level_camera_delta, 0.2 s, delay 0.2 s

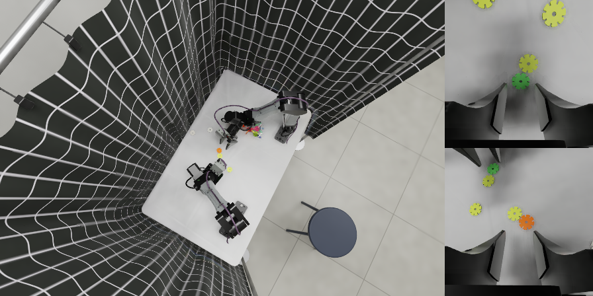R 19 1329 295, -57 46 -68, -69 19 70, 44. L -49 1351 120, 33 87 37, 75 -1 -66, 44. Camera 1385, 1 98 21, 100 -1 0

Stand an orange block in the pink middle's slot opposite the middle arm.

R477506485495487530501 L500500500500500500501
